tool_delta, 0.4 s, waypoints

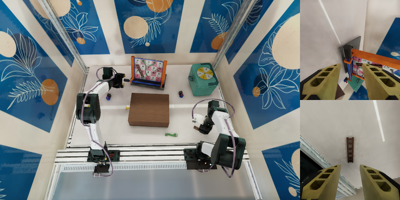R 348 918 309, 1 100 -1, 49 0 87, 40. L -207 860 669, 41 66 64, 14 -73 66, 47. Camera 973, -1 87 50, 100 1 0

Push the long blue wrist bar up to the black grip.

R500500500500500500499 L506491530504499498501
